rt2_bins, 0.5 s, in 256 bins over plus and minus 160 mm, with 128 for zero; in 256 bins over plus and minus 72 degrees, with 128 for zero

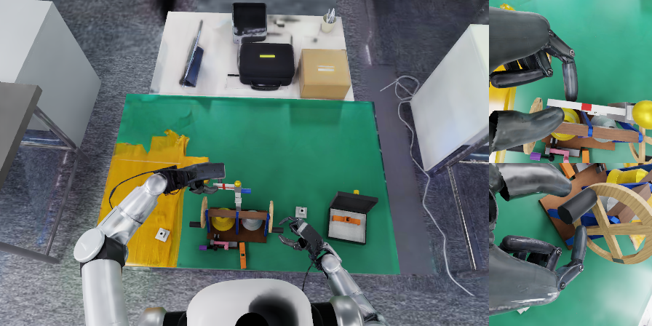R 353 -133 134, 8 97 -22, 99 -11 -9, 34, tips 73 131 68, 40 135 144, 26 99 68, 2 107 71, -20 113 68. L 461 83 297, -41 -62 -66, -87 49 9, 9, tips 44 -128 75, 7 -123 143, -8 -97 68, -29 -99 69, -49 -98 67. Camera 79 14 1326, 41 -2 -91, -3 -100 1

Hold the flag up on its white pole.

0 137 109 156 123 123 126 173 128 128 128 128 128 128 128 128 128 128 128 128 128 128 128 128 128 127 128 128 128 248 128 128 128 128 128 128 128 128 128 128 128 128 128 128 128
